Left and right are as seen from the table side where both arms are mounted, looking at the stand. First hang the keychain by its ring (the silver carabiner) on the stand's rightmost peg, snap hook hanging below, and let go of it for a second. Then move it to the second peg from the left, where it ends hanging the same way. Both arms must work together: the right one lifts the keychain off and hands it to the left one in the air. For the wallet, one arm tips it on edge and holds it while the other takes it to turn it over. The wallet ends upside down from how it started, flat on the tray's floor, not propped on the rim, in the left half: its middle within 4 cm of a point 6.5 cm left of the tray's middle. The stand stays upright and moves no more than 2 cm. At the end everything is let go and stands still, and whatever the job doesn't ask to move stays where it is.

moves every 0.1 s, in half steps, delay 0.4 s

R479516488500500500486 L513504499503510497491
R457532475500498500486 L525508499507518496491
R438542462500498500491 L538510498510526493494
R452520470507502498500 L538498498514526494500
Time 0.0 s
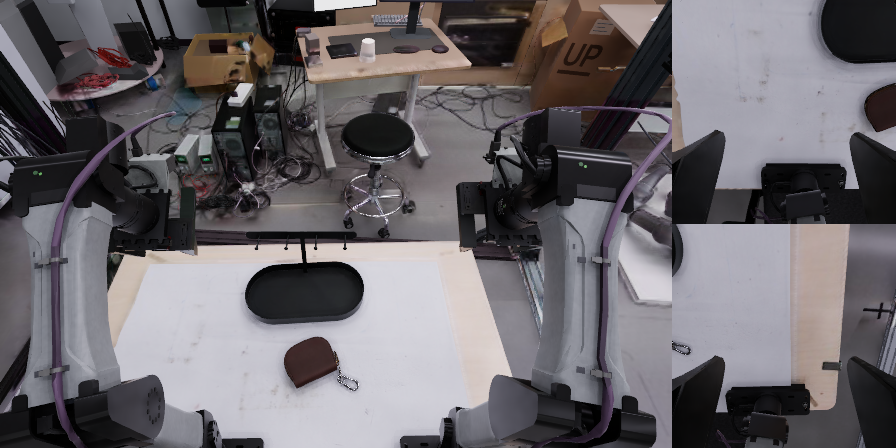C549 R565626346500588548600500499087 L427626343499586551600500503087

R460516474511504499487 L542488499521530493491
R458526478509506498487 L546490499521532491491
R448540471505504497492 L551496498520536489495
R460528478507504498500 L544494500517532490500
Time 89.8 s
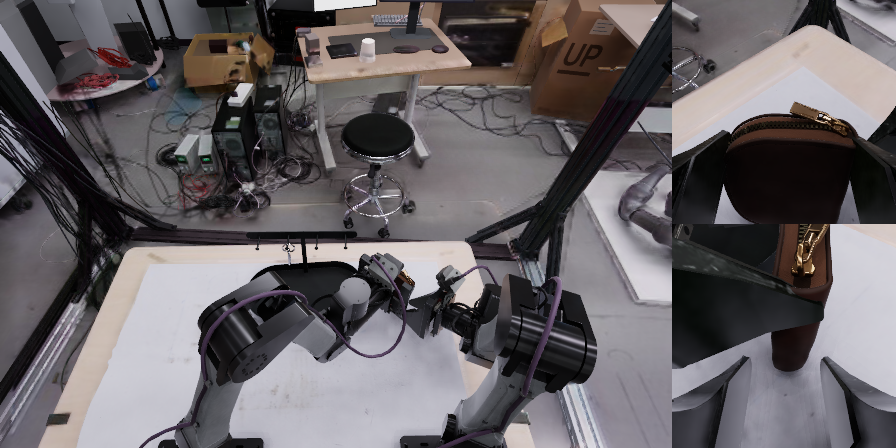C549 R537696355421520558562529573049 L535681364566506575575500434078

R490522506491506502500
R488520507491504502500
R490516506493504502500
R495510503495504503500
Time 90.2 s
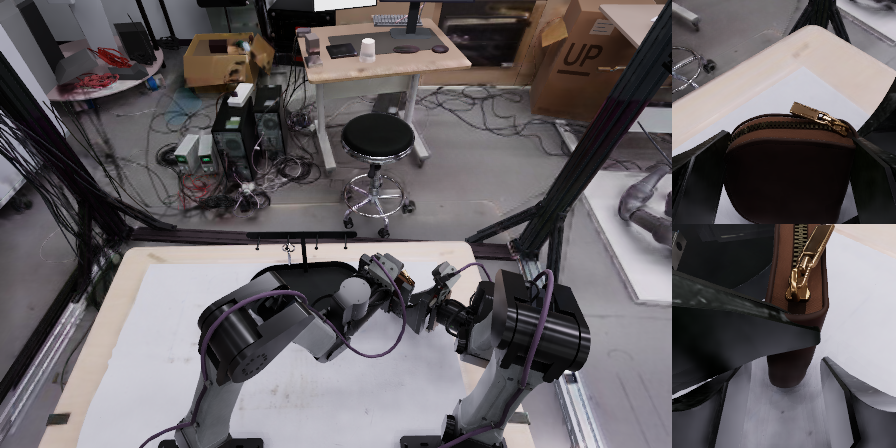C549 R536696357422519559562529573049 L535681364566506575575500434078

R496510501 L503498497
R496510501 L503498497
R496510501 L503498497
R496508499 L503498497
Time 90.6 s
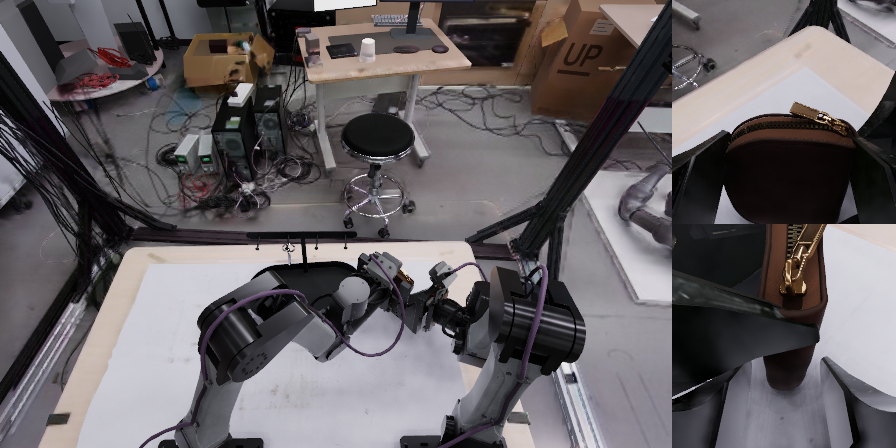C549 R535697358423520560563530571049 L535681365565506575576499435078

R496508499 L503498497
R499506498 L504500495
R499506498 L504500495
R499504498 L504500495
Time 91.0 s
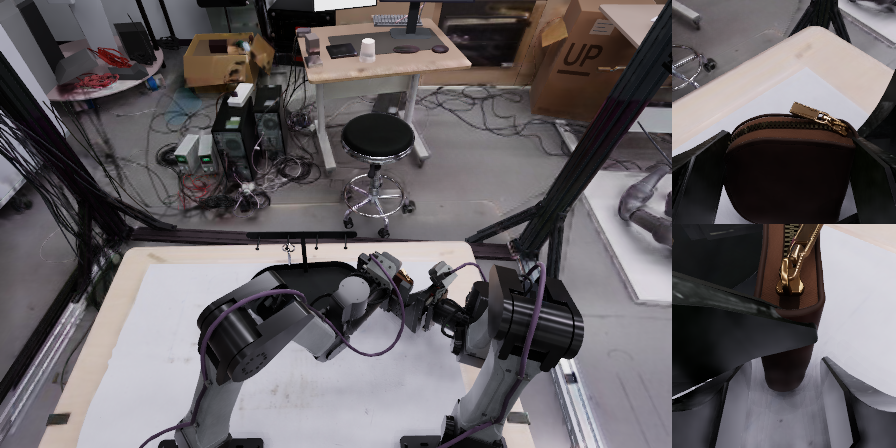C549 R535698358423520560564531571049 L535681365565506576576499435078

R499504496
R499504496
R499504496498500499460
R499504496498500499460
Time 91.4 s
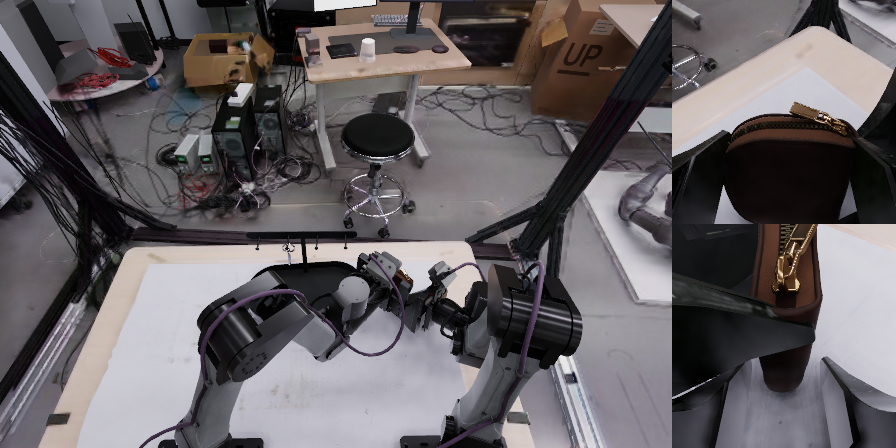C549 R534698358423520561564531570049 L535681365565506576576499435078

R501504496498500499468
R501504496498500501480
R501504496498500499480
R501504496498500499480
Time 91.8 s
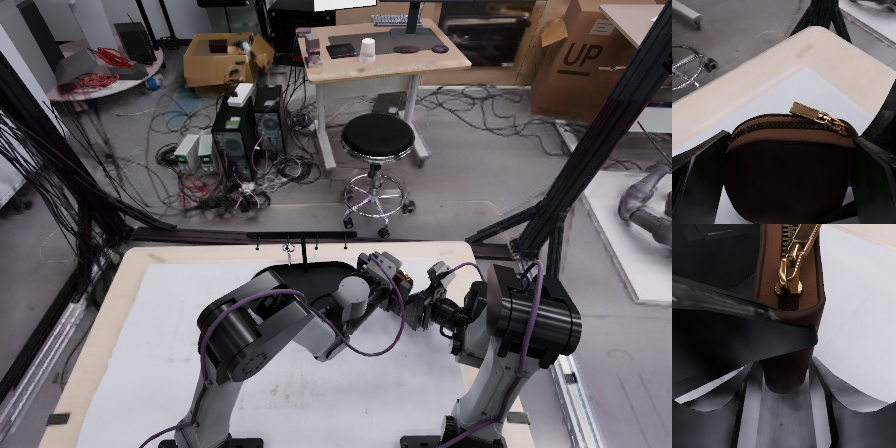C549 R534698358423520561564531570027 L535681365565506576576499435078

R501502496
R501504496
R501502496
R501502496
R501502496
R499502496
R499502496
R499502496
R499502496 L500500500500500500514
L500500500500500500509
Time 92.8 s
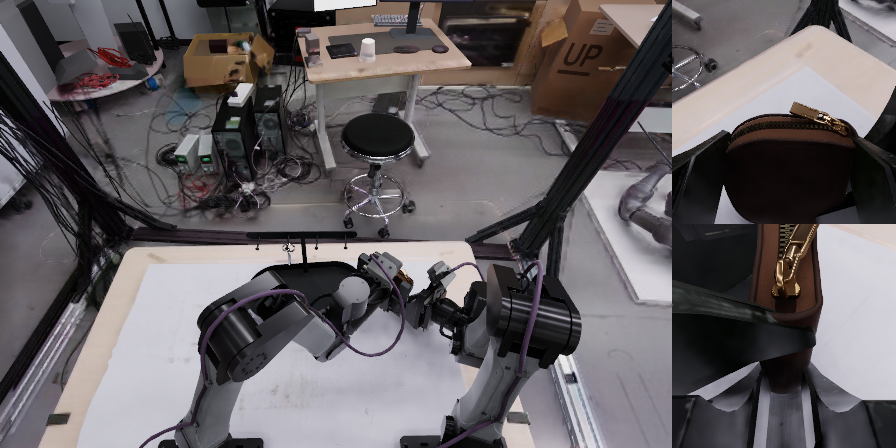C549 R534698358423521561564532570021 L535681365565506576576500435078

L500500500500500500509
L502494501
L501492502
L501492502
L492486491
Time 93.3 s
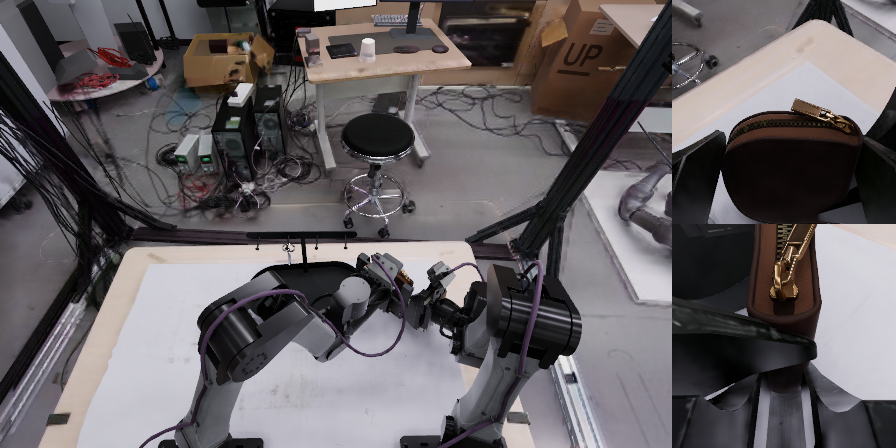C549 R534698358423521561564531571020 L535682365565507575575501434086

L483480479
L475476470
L470468467
L470434473504498493500
L471404477505496491500
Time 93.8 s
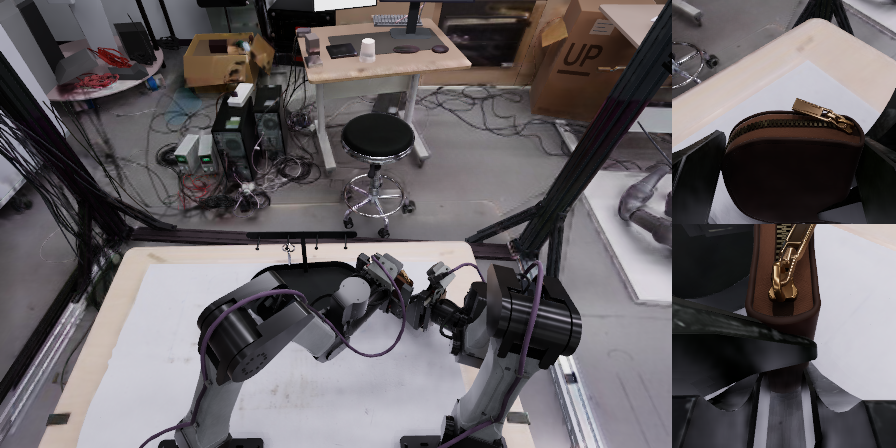C549 R534698358423521560564530571021 L534682364566508575575501434086

L477390485507496490500
L478366496511494484500
L473364501511490484500
L472382502508490488500
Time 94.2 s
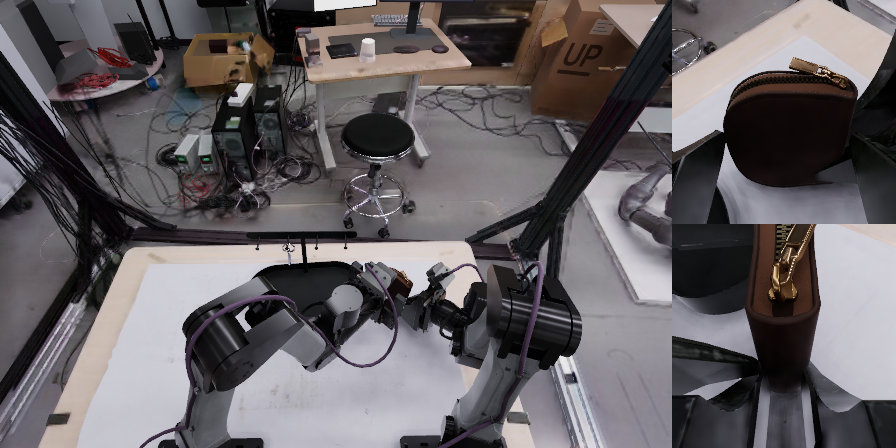C549 R534698357423521560563531571021 L529684358566514574574502433087

R499476502 L465374505506488487500
R498450499 L459368507505486489500
R482442482506498487490 L455354512506484487500
R469444468512498474490 L457340519509484484500
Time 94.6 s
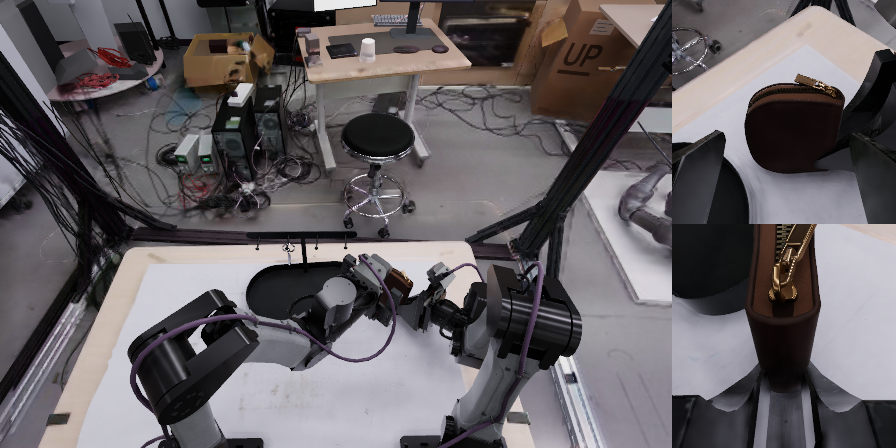C549 R534698357423521560563532570021 L525672356565514575575502434087

R465468463510496472490 L467356522509486482500
R467486463509498469490 L465366521506486485500
R471496469510500465490 L463366521506486487500
R468490466513500462490 L460350522508484486500
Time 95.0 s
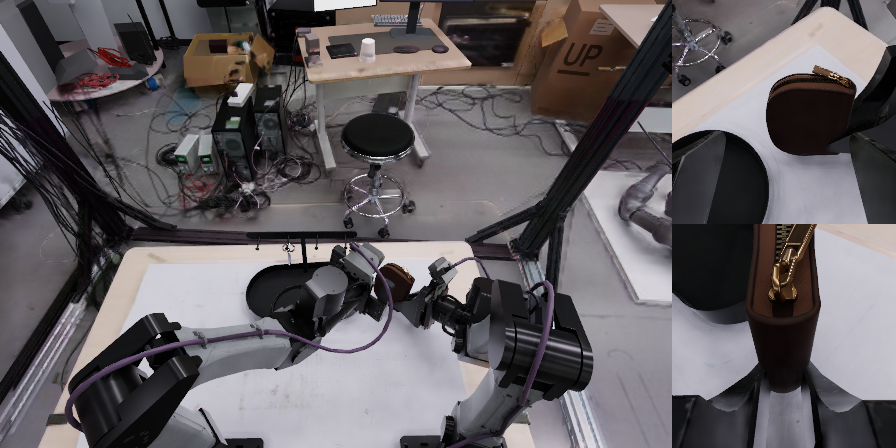C549 R533692356424523561565531569021 L519662354561519577578504437087

R482488482515502471490 L470362517512486480500
R484490489515504469490 L468362518512486480500
R482494489512504466490 L465364521509484482500
R471484484517502463490 L458348530509482482500
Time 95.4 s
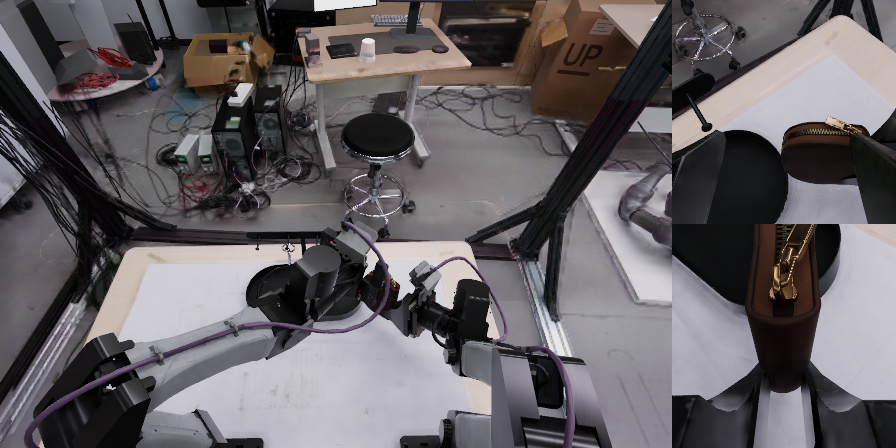C549 R525688348425532559566521572021 L514651356557522579581504441087

R485478496518502472490 L467358522512486479500
R502482513516506482490 L478384510514490479500
R499478518519506478490 L475388514512488480500
R479464515524502474490 L469368529512484480500
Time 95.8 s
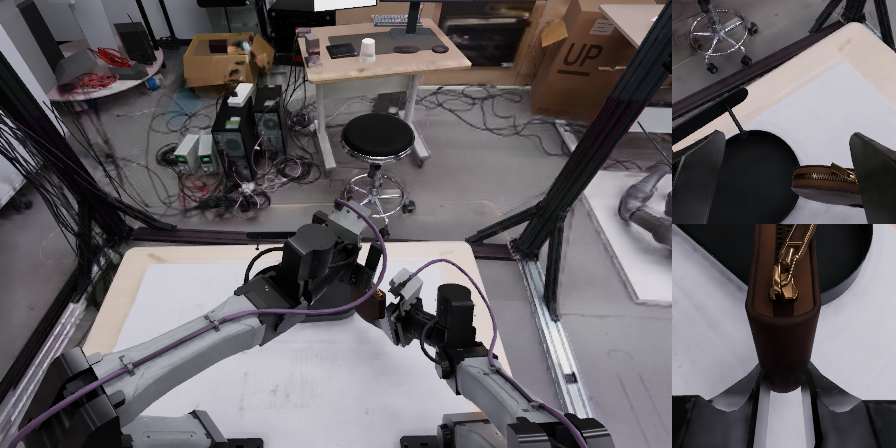C549 R520687342429541558566511574021 L509642359552525581583505445087

R476454518527500479490 L473362530515484477500
R476442526531502478490 L471364535514484479500
R489442538529506485490 L481406524509488484500
R476438535532504482490 L479404538506484485500
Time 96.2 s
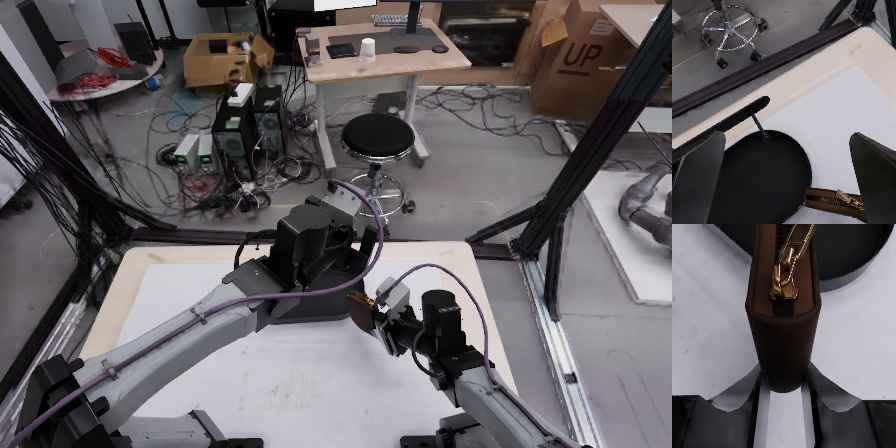C549 R518690338435551557567504574021 L506635361549528583585506448087

R466434532533502478490 L476392547506482485500
R455430527534500474490 L470374560507478483500
R467434534532504484490 L475390545509482482500
R474442538530508482490 L476402547509482484500
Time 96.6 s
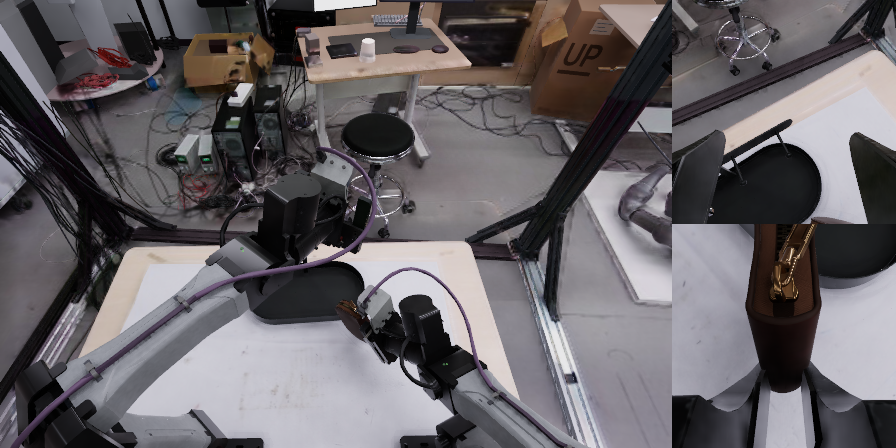C549 R515690335441558556565494576021 L502624365545526585588505452087

R471448537529508479490 L480410557506480485500
R455442533530504475490 L481400576506478485500
R460438537529504487490 L482412557508480486500
R455438541530506482490 L482430526511486484500
